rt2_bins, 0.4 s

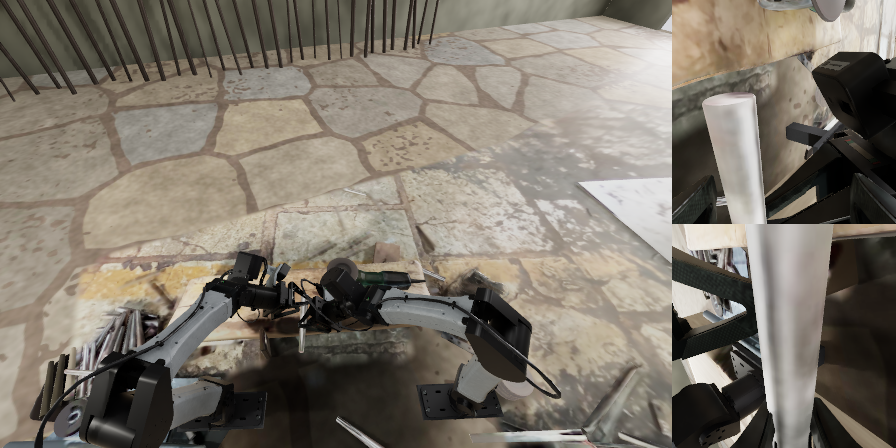R 176 101 258, -5 76 -65, -5 -65 -76, 18. L 222 111 283, 7 -82 -57, -3 -57 82, 65. Camera -102 43 1002, 65 -4 -76, -4 -100 2

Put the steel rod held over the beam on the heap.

0 128 128 128 129 128 128 255 128 125 123 128 127 129 85
